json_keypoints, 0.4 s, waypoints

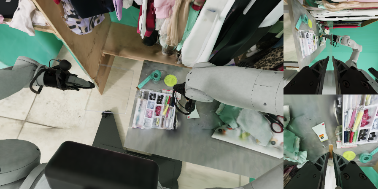R 380 -189 86, 21 -9 -97, 8 99 -8, 11. L 291 194 201, 3 -100 -7, 0 -7 100, 15. Camera 105 -40 767, 32 7 -94, 23 -97 0
{"right": {"points": [354.0, -177.8, 202.3, 378.4, -204.8, 86.9, 381.0, -173.5, 84.4]}, "left": {"points": [286.9, 313.2, 209.1, 290.7, 192.4, 218.1, 290.6, 194.8, 183.6]}}

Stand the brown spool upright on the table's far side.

{"right": {"points": [390.2, -227.7, 141.6, 453.1, -257.1, 42.8, 457.1, -230.2, 41.1]}, "left": {"points": [286.8, 313.1, 209.1, 290.6, 192.7, 210.7, 290.5, 194.1, 190.8]}}
